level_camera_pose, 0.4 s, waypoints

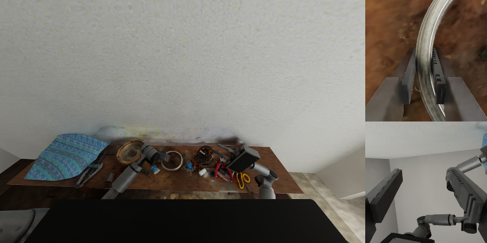R 185 463 327, -90 -30 31, -33 94 -5, 45. L -157 729 438, 14 91 38, 94 0 -34, 13. Base. Camera 753, 0 64 77, 100 0 0
R546616332410470531467594495045 L461682360514591538594500466013 B500500500

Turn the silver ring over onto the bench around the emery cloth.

R546616332410470531467594494046 L461686360514591538594500466000 B500500501
